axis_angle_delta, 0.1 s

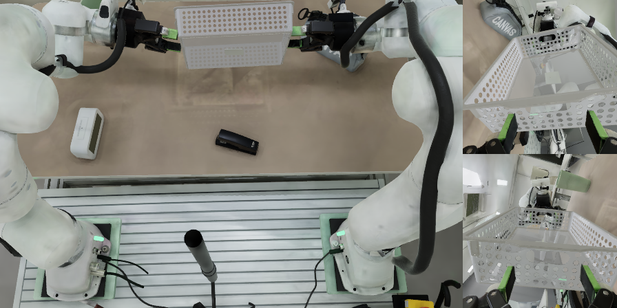R 474 -185 197, 0 100 0, 27 0 -96, 82. L 465 92 197, -18 -98 -6, -27 -1 96, 82. Camera -182 -28 1085, 35 -1 -94, -2 -100 0

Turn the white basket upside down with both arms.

right position: 0.2 0.8 0.9; rotation: 0.05 0.93 -0.36 16.6
left position: -0.8 -1.2 0.9; rotation: -0.11 0.83 0.55 18.8
